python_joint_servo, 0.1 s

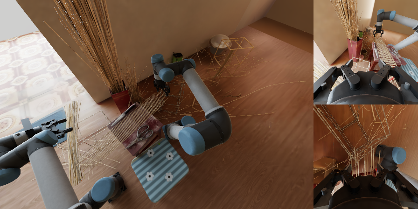R joints -196 -115 110 -73 -94 65, 281 -308 333, -23 -1 -97, -96 -17 22, 85. L joints -172 -109 111 -92 -153 79, 358 311 452, 11 -88 -46, -96 -22 18, 85. Camera -143 65 1075, 42 -31 -85, -60 -80 0
right.servo_j([-3.413, -2.002, 1.921, -1.277, -1.642, 1.135])
right.gripper.move(0.085)
left.servo_j([-3.007, -1.907, 1.941, -1.599, -2.663, 1.377])
left.gripper.move(0.085)

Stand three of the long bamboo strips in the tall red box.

right.servo_j([-3.427, -1.848, 1.815, -1.079, -1.626, 1.156])
right.gripper.move(0.083)
